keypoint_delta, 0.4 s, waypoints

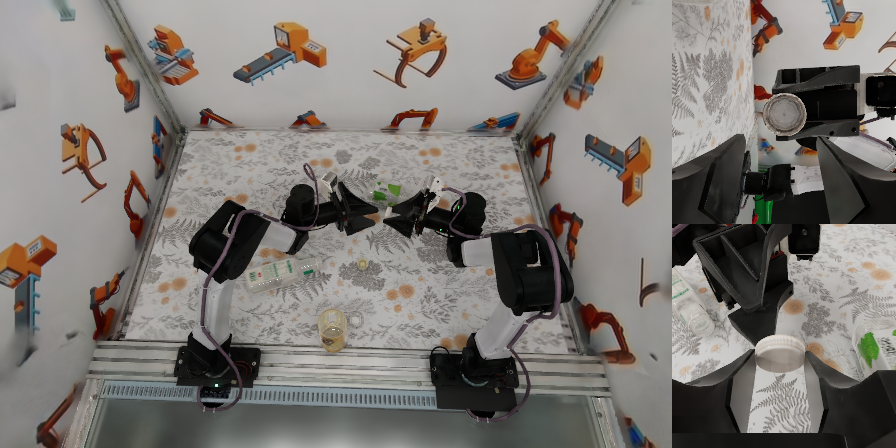R 133 812 486, -92 3 38, 38 12 92, 39. L 82 819 488, 95 7 29, 6 -100 6, 60. Camera 942, -1 87 49, 100 1 0

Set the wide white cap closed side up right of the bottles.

R519495459516520553527575507 L478484442509583496455578480
